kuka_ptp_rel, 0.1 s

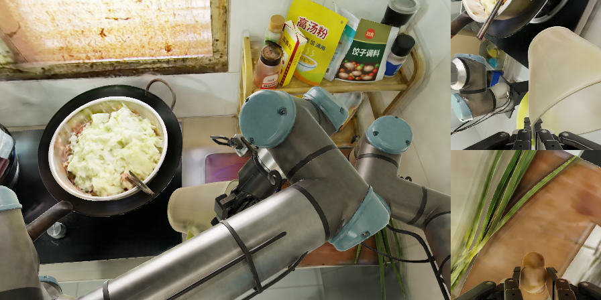R joints 65 -93 131 -132 -93 -50, 413 -370 105, 4 -7 -100, -41 91 -8, 34. L joints 26 -70 75 -51 -96 90, 282 -23 286, -41 58 -71, 32 -64 -70, 6. Camera 134 -28 911, 45 -2 -90, -5 -100 0

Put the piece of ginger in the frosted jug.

R: GRIP(0.3)
L: GRIP(0.0)
